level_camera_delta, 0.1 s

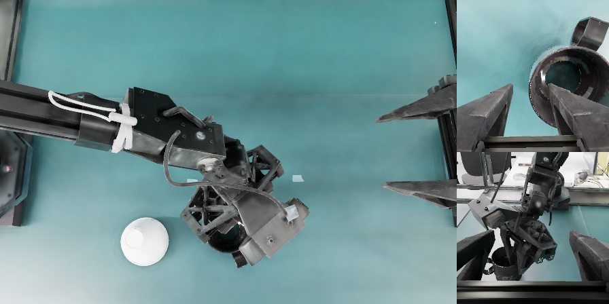R 177 426 116, -100 5 -6, -6 -1 100, 68. L 17 626 69, 22 94 -26, -75 -1 -67, 31. Camera 690, -1 97 26, 100 1 0

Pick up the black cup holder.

R500500500500500500501 L500507499500500501486
